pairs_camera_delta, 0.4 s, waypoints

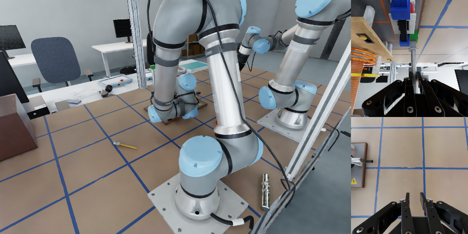R 416 -293 1230, -15 71 69, 76 -36 54, 29. L -115 -133 998, -55 6 83, -77 35 -54, 14. Camera 579, -1 -84 -54

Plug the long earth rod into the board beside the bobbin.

R: position x=+0 y=+0 z=+0 rotation rx=-0.1 ry=+0.0 rz=+0.0 grip=-1 | L: position x=+0 y=+9 z=+5 rotation rx=+0.1 ry=+0.0 rz=+0.0 grip=-14
